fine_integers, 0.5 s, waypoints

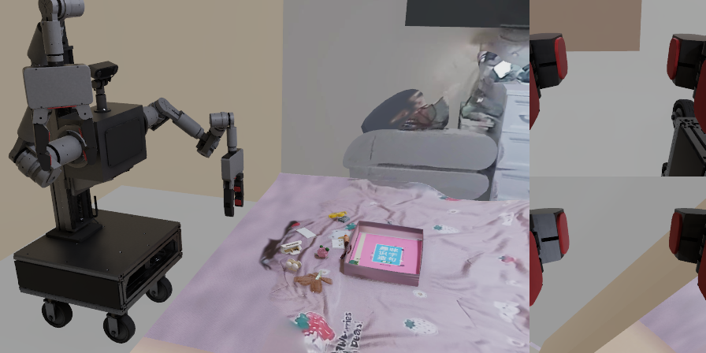R 328 -522 365, 0 0 -100, 69 72 0, 106. L 465 425 -159, 2 -1 -100, -3 -100 1, 106. Base. Head 0 21. Camera 1381 -1723 859, -31 89 -34, 94 33 0
32836,-52163,36489,-11670,-29145,17,10600,46502,42481,-15933,31275,-419,303,10600,0,0,0,-2,3628

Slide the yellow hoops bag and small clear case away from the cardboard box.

32832,-52162,36486,-11658,-29152,107,10600,46502,42481,-15933,31309,-446,230,10600,1081,-92,285,0,3627
